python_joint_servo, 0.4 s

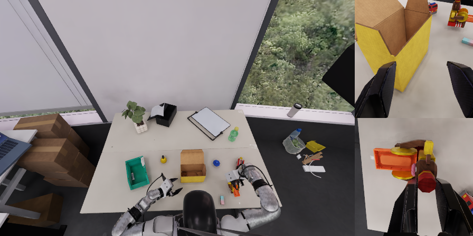R joints -111 -91 114 3 22 -5 76, 253 -266 109, -3 4 -100, 97 25 -2, 17. L joints 14 76 3 -45 -61 11 -19, 214 80 135, 49 -80 -34, -85 -52 2, 55. Camera -57 70 1039, 65 3 -76, 3 -100 -1
right.servo_j([-1.941, -1.586, 1.996, 0.059, 0.385, -0.090, 1.332])
right.gripper.move(0.017)
left.servo_j([0.249, 1.323, 0.053, -0.785, -1.058, 0.186, -0.340])
left.gripper.move(0.055)

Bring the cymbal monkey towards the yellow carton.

right.servo_j([-2.003, -1.505, 1.980, -0.095, 0.552, 0.471, 1.257])
right.gripper.move(0.000)
